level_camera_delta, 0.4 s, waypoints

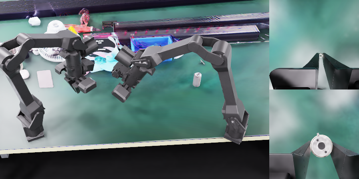R -49 975 1009, -42 88 22, 46 0 89, 29. L -231 955 994, -2 100 -1, 72 1 -69, 5. Camera 1036, 0 69 72, 100 0 0

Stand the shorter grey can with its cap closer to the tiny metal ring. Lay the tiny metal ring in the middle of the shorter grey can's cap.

R479529493500490499494 L500500500501501499495
